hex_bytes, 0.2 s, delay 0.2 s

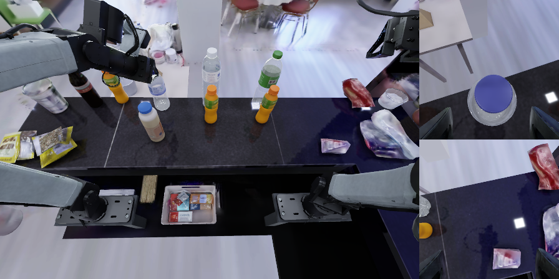R 406 231 364, 11 83 54, 98 0 -18, 70. L -193 367 467, 20 72 66, 96 0 -29, 61. Camera 554, 2 86 51, 100 -2 0

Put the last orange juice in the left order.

8008008008008008004987EA5608079458056CB606
